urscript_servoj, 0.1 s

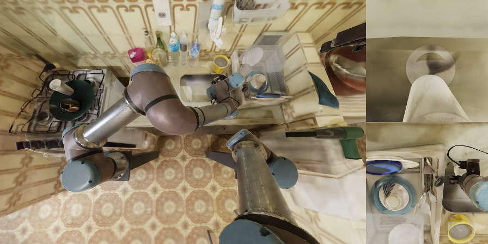R joints 44 -127 112 -94 -71 -42, 369 -446 626, 46 -1 -89, 0 100 -1, 88. L joints 25 -23 59 -131 -77 -65, 527 -293 77, 26 1 -97, -1 100 1, 82. Camera 101 -1 857, 24 -1 -97, -1 -100 1
servoj([0.7710, -2.2205, 1.9474, -1.6445, -1.2360, -0.7345]) # right
rq_move(0) # right
servoj([0.4320, -0.4053, 1.0212, -2.2820, -1.3392, -1.1315]) # left
rq_move(17) # left

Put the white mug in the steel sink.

servoj([0.4318, -0.4913, 1.0360, -2.2152, -1.3387, -1.1318]) # left
rq_move(16) # left
